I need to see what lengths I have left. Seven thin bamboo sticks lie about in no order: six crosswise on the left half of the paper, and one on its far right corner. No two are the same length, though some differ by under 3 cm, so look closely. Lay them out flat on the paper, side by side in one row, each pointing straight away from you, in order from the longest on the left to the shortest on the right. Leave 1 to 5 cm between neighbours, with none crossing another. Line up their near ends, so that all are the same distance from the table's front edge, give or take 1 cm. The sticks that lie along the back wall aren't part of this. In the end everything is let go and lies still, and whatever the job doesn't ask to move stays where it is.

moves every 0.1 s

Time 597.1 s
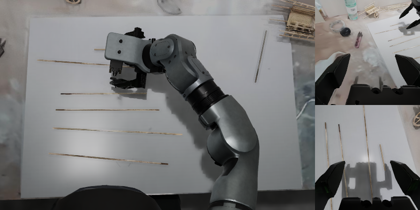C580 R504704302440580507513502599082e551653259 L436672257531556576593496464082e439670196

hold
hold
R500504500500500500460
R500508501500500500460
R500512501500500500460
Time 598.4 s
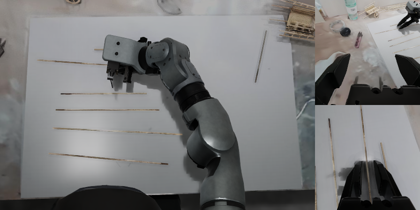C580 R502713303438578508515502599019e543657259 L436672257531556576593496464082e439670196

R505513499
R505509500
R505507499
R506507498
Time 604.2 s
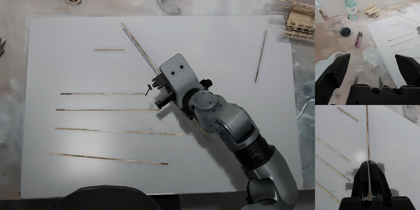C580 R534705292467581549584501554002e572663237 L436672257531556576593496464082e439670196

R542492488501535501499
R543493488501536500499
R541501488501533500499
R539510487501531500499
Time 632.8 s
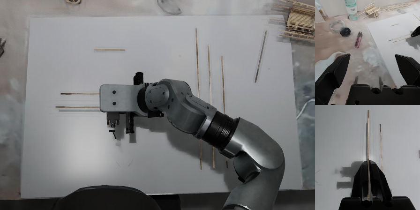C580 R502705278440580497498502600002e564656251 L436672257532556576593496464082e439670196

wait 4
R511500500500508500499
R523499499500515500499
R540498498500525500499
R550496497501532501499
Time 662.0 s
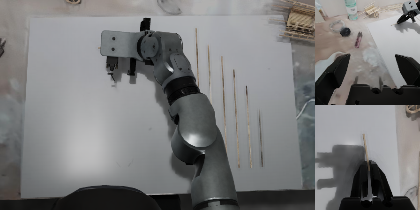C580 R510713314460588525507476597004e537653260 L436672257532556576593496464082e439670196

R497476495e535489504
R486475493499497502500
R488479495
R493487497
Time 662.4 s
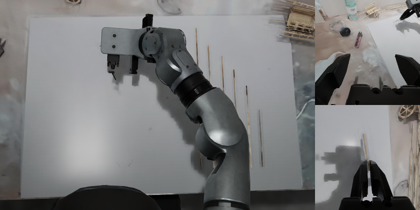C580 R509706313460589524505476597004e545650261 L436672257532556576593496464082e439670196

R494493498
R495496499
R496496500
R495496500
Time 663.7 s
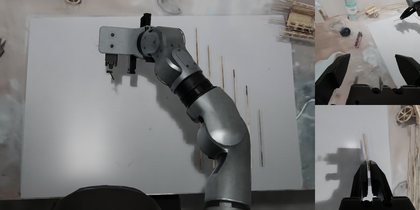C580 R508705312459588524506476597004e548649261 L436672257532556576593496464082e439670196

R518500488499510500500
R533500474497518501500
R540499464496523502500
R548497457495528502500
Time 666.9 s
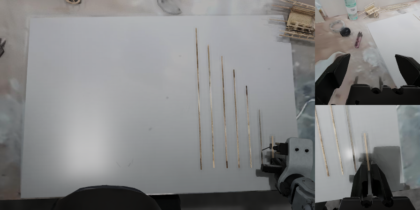C580 R595713251503591542599501489003e584644198 L436672257532556576593496464082e439670196

hold
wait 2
R500501501
R500502502
R500503501
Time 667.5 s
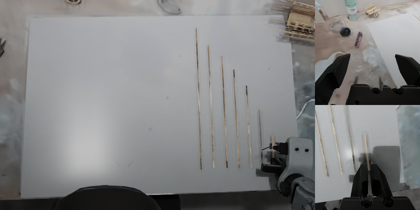C580 R595713251504591542599501489003e584644198 L436672257532556576593496464082e439670196

R500503499
R500502498500500500514
R500502498500500500508
hold
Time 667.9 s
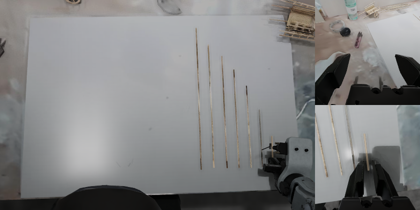C580 R595713251504591542599501489013e584644198 L436672257532556576593496464082e439670196

hold
hold
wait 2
R500496500
R500493500
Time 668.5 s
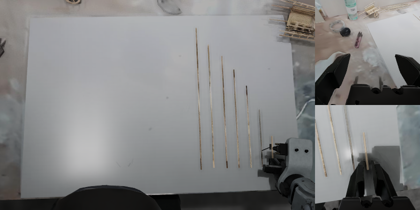C580 R595713251504591542599500489012e584643198 L436672257532556576593496464082e439670196

R499486501
R498480503
R502469508503498501513
R507459514505496501513
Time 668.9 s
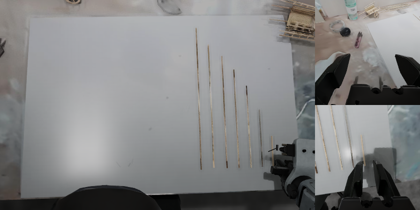C580 R597706251505591542599499490020e584639197 L436672257532556576593496464082e439670196

R515458523509492501532
R521461529512490501526
R524470525512491499525
R520479518509494499512
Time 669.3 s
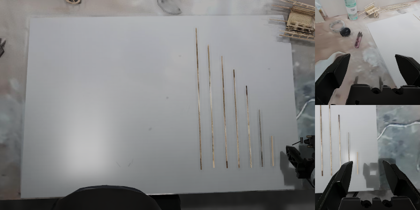C580 R603695258499585552600502500057e585635199 L436672257532556576593496464082e439670196

R511487511505496500506
R506493506503498500500
R502498501
R501498501
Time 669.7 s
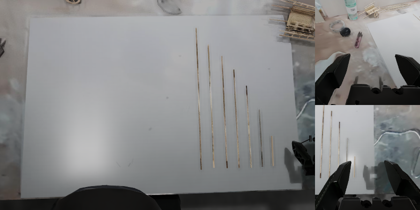C580 R605692260497584555600501503060e585635200 L436672257532556576593496464082e439670196

hold
hold
R501499501
hold
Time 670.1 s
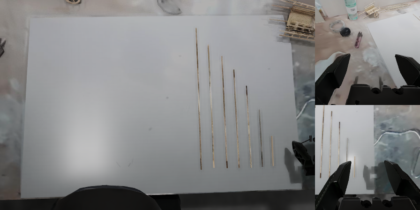C580 R605692260497584555600501503060e585635200 L436672257532556576593496464082e439670196

hold
hold
hold
hold
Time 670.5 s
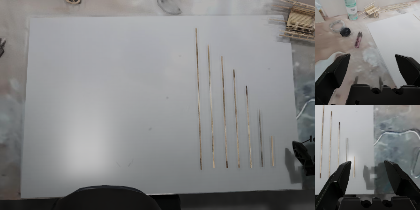C580 R605692260497583555600501503060e585635200 L436672257532556576593496464082e439670196

hold
hold
hold
hold
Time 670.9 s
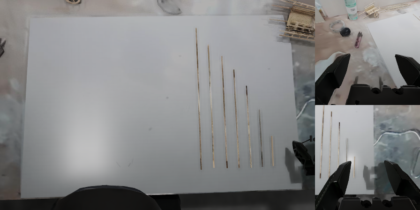C580 R605692260497583555600501503060e585635200 L436672257532556576593496464082e439670196

done
